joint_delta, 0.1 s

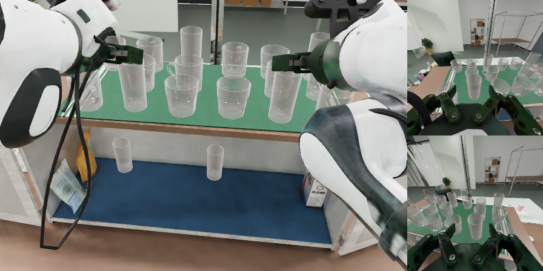R joints -22 -56 49 -127 28 147 14, 427 -161 626, 88 16 -45, 17 -99 -2, 88. L joints 16 -55 -46 -133 -22 149 -16, 443 210 619, 87 -12 -48, -13 -99 3, 87. Camera -177 1 903, 79 3 -61, 6 -100 2

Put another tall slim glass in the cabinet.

R485503502518479486506500 L516506492518516513498501
